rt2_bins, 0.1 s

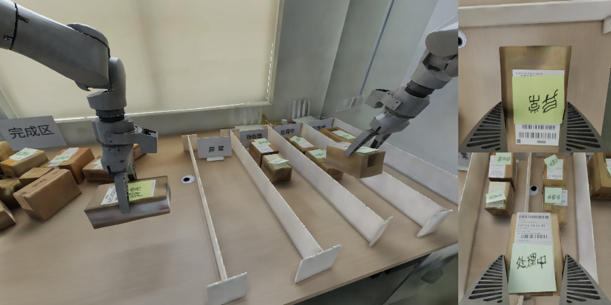R 626 -460 257, 31 9 -95, 30 -95 0, 110. L 459 319 209, -2 9 -100, -97 -24 0, 113. Base. Camera 43 26 595, 86 -1 -51, -1 -100 0

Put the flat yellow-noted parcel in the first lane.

0 128 128 128 128 128 128 97 128 128 128 128 128 128 27 128 124 127
